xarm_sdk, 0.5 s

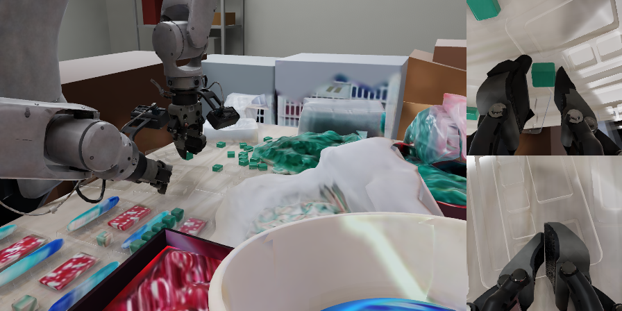R 276 55 31, 12 82 -57, 99 -14 0, 0. L 273 174 51, 1 1 -100, -37 -93 -1, 18. Camera 627 -610 352, -28 90 -34, 96 30 -1
right.set_servo_cartesian([276.2, 55.1, 30.6, 179.7, -55.5, 82.0])
right.set_gripper_position(0)
left.set_servo_cartesian([272.8, 174.5, 51.2, -179.4, -0.3, -21.5])
left.set_gripper_position(124)

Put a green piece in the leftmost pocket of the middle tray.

left.set_servo_cartesian([260.0, 146.6, 44.4, -179.6, -0.1, -9.3])
left.set_gripper_position(0)
